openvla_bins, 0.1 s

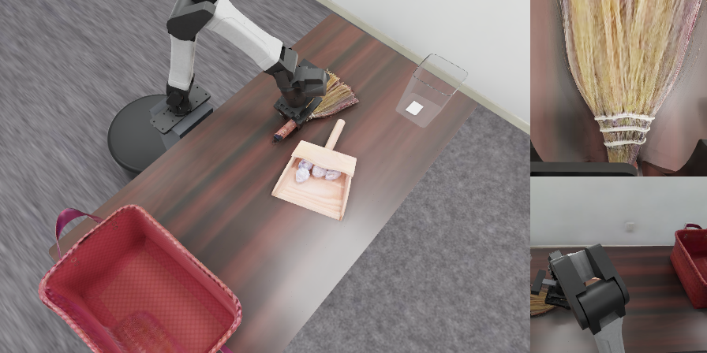R 83 -165 1143, 28 23 93, 72 60 -36, 56. Camera 959, 1 -45 -89

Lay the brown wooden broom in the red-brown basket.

128 129 129 127 128 128 186
